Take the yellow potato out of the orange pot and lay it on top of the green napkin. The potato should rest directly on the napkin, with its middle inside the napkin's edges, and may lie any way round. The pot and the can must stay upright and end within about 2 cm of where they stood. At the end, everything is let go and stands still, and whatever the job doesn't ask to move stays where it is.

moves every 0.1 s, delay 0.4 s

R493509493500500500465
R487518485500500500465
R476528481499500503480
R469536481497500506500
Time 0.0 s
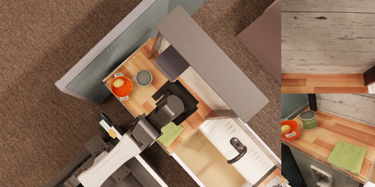C588 R530800257554570546566498425074

R468538484497501508500
R464538490496501511500
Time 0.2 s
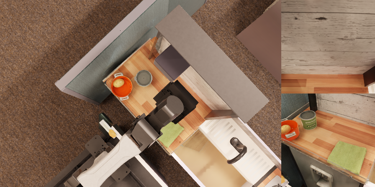C588 R529800256555569547566498425049

R459535495496502514500
R457534496495503515500
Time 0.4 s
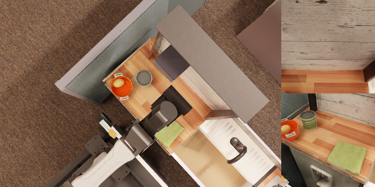C588 R525803253555569547566498425038

R453536495493504518500
R451536495492505519500
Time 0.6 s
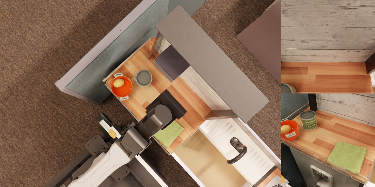C588 R520807250553571547566500425039

R450535496491505519500
R451534497490506519500
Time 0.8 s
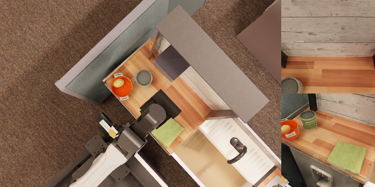C588 R515809252550572548567503426039

R452533498490507518500
R453532500489507518500
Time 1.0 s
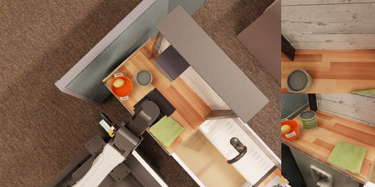C588 R508812253545575548567507426039

R455534502488507518500
R456535503487507518500
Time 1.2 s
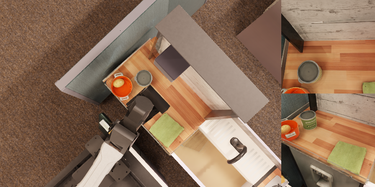C588 R501815255539578548567511427039

R459533503488507517500
R471527498489507513500
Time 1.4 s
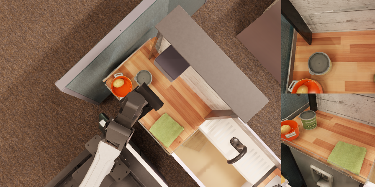C588 R494816258534581548566516426039

R476526497490506511500
R478525497491505510500
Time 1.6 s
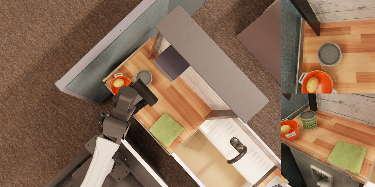C588 R487819260528585546564519426039

R476526497491503510500
R478526497491503509500
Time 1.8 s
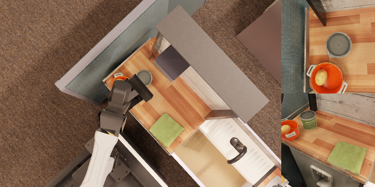C588 R481822263523587543562521424039

R481524497492502508500
R486521496493502507500
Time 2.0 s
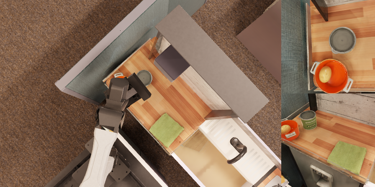C588 R479823264520589542559523423039

R488520496493501507500
R488521497494501506500
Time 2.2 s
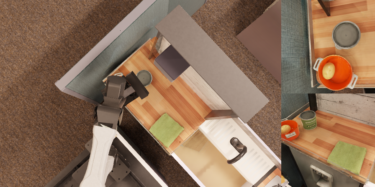C588 R476824265518590540557523422039

R487522497494500506500
R486522497494500506500
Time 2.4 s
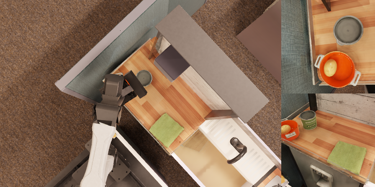C588 R474826265517591539556523421039

R486522497494500507500
R488520497494500506500
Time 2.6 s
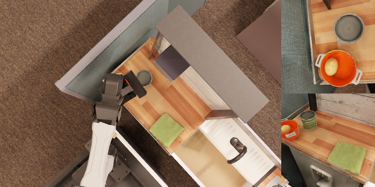C588 R474826265516591538555524420039

R490519495494499505500
R491517494494499504500
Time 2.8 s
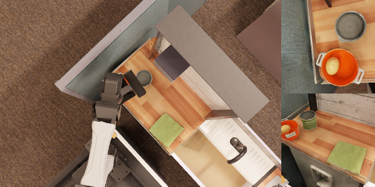C588 R472827266515591538554524420039

R492516494494499504500
R492516493494499504500
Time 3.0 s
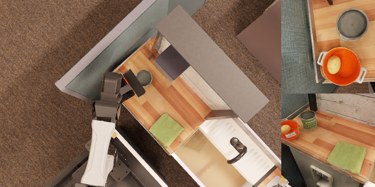C588 R472828267514592538554525419039

R493516493494499504500
R494513494495499503500
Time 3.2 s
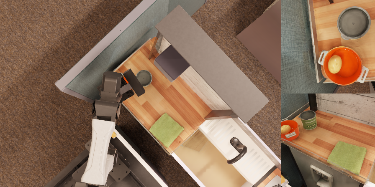C588 R471829267513592537553525419039

R496507496497499502500
R498503498
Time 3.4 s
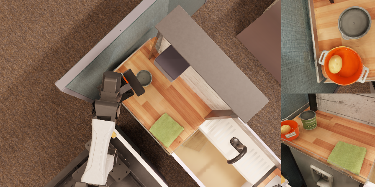C588 R471829267513592537553525419039

hold
hold
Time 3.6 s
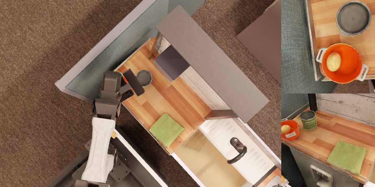C588 R470831266511593534553524419039

hold
hold
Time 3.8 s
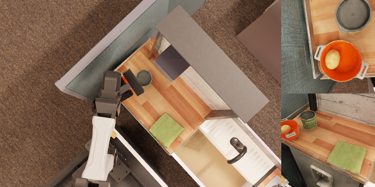C588 R469832265510594533553523419039

hold
R507504508502500499500
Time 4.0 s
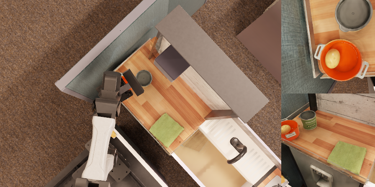C588 R469833265509594533553523419039

R513508516504499499500
R518515520504499499500
R523519521504500499500
R523520519504500498500
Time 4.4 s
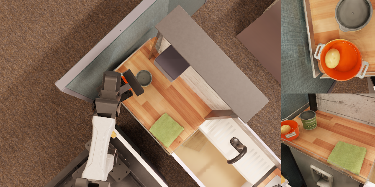C588 R469833265509594533553523419039

R521520517504500498500
R517519515503499498500
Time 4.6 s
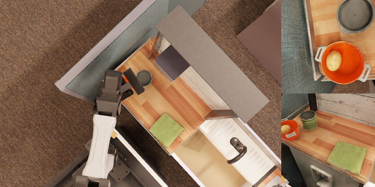C588 R470835267509594534553524419039

R515518513502499499500
R512517510
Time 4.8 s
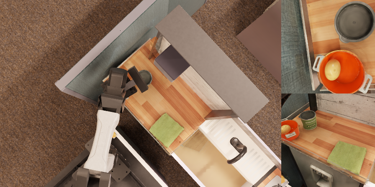C588 R474838269509594533552524418039

R510516507502500499500
R507514504
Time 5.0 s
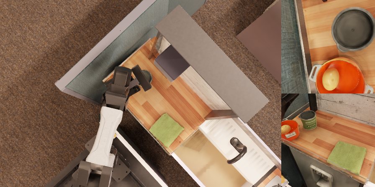C588 R476842271510594534551524418039

R505512503
R504510503
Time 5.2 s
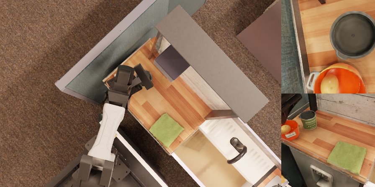C588 R478846272510594533551524417039

R504509503501500499500
R504509503
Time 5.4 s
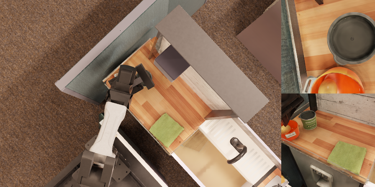C588 R478848273510594533551524417039

R504509503
R503508503
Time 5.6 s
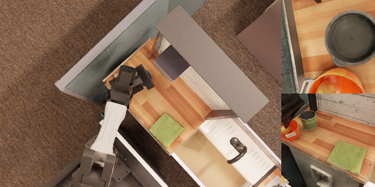C588 R478851272510594533551524417039

R502506503500500499500
R501503505
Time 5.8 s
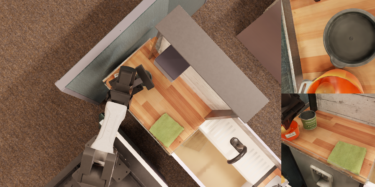C588 R478852273510594533551524417039

R500502506
R501501506
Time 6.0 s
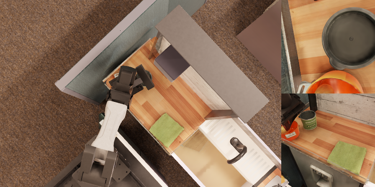C588 R478854273510594533551524417039

R500500507
R502500508
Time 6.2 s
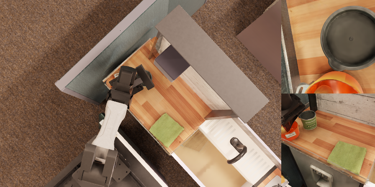C588 R478855273510594533551524417039

R503501508
R504503508502500498500
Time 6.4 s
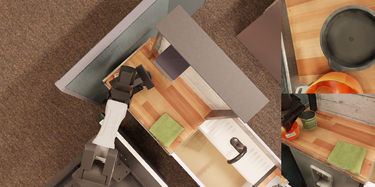C588 R478855273509594532551523417039

R504504508503500498500
R504503507503500498500
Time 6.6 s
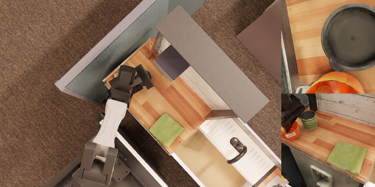C588 R478856273509594532551523417039

R503505503501500499500
R502507500
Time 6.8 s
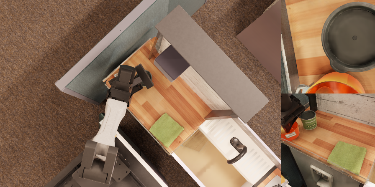C588 R478856273509594532551523417039

R502508498498500499500
R501506498
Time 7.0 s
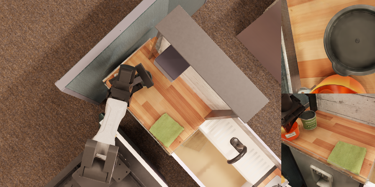C588 R478857274509594533551524417039

R502503500
R502501501
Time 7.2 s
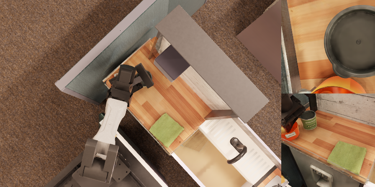C588 R478858274510594534551525418039

R502501501
R502501501
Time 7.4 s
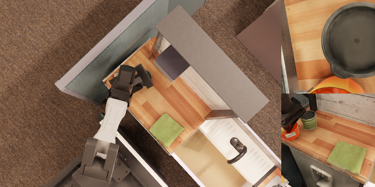C588 R478859274509594533551524417039

R502501501
R502501501
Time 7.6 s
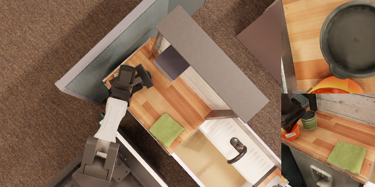C588 R478859274509594532551524417039

R502500501
R502500501
R502499501
R502499501
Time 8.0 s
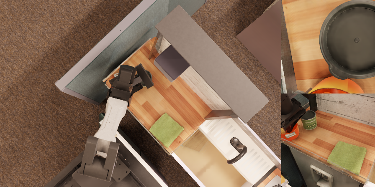C588 R478859274509594532551523417039

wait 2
R501499501501501500460
R501499501501500500460
R501499501501500500470
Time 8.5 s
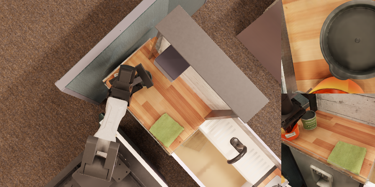C588 R478859274509594532551523417039

R500500500500500500471
R501500500500500500471
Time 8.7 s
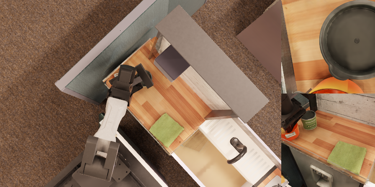C588 R478859274510594532551523417035

hold
hold
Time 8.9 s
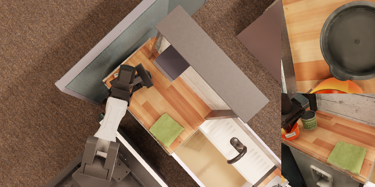C588 R478859274510594532551523417029

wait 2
R500495500
R500491500
R499483496499500501490
R499476492497500501490
R500465487496499501490
R502458484496498501490
R511458477496500499490
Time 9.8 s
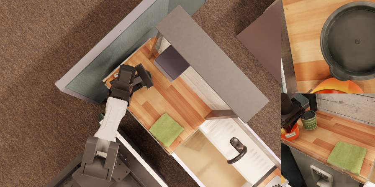C588 R478859274510594532551523417029

R518462470494502498490
R525470464493505497490
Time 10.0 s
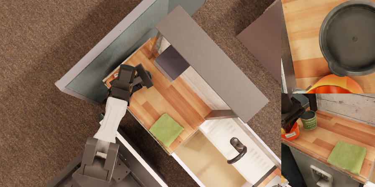C588 R478857273509595531551522417029

R528475462492506497490
R528479463493505496490
